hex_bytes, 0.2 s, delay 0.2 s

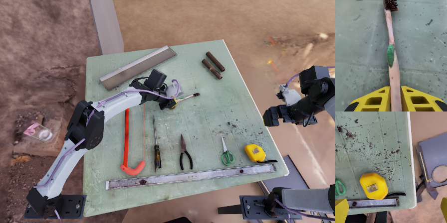R 416 608 298, 0 99 13, 100 0 6, 94. L 32 769 489, 64 73 22, 31 0 -95, 11. Camera 782, 0 87 49, 100 0 0

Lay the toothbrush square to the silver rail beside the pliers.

80080080080080080000088480775C800800800FFF
